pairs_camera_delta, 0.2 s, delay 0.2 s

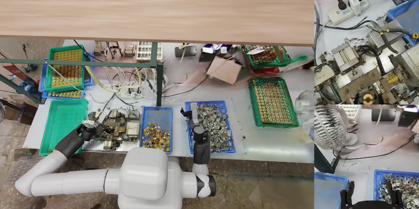R 220 32 1140, -9 -54 84, 99 -10 5, 70. L -343 173 1153, 20 8 98, 86 47 -22, 44. Camera 1261, -1 -40 -92

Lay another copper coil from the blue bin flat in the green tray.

L: position x=+45 y=-38 z=-41 rotation rx=+4.0 ry=+7.1 rz=+7.8 grip=+1
